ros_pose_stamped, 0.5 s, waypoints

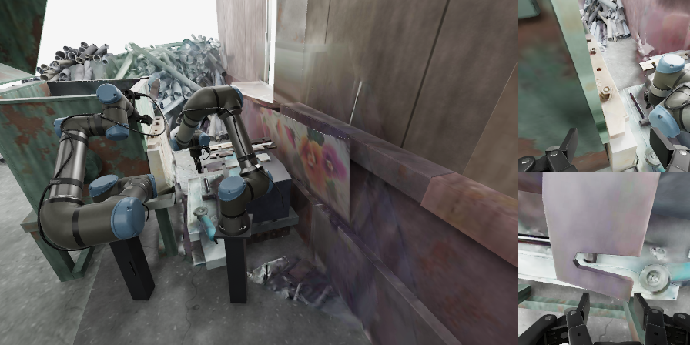R 544 35 -5, 2 -1 -100, -89 -45 -1, 57. L 259 198 406, 80 15 -59, 11 -99 -10, 87. Camera -829 -426 742, 88 3 -48, 4 -100 0
right_pose: {position: {x: 0.5435, y: 0.0349, z: -0.0052}, orientation: {x: -0.852, y: 0.523, z: -0.011, w: 0.000}}
right_gripper: {position: 0.0570}
left_pose: {position: {x: 0.2594, y: 0.1980, z: 0.4058}, orientation: {x: -0.891, y: -0.025, z: -0.449, w: 0.071}}
left_gripper: {position: 0.0872}

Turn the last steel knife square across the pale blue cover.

right_pose: {position: {x: 0.5498, y: 0.0300, z: -0.0132}, orientation: {x: -0.852, y: 0.523, z: -0.011, w: 0.000}}
right_gripper: {position: 0.0566}
